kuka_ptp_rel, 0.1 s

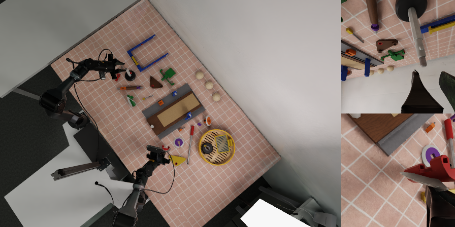R joints 33 79 -30 -51 20 34, 283 -187 80, 58 5 -81, 57 -74 36, 2. L joints 23 91 -63 -47 42 -98, 407 349 173, 65 -27 -72, 47 88 10, 32. Camera 341 -178 1400, 9 11 -99, 78 -63 0

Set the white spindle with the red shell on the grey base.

R: GRIP(0.0)
L: PTP_REL {A1 0.00, A2 0.07, A3 0.12, A4 0.33, A5 -0.02, A6 -0.62}
L: GRIP(32.6)
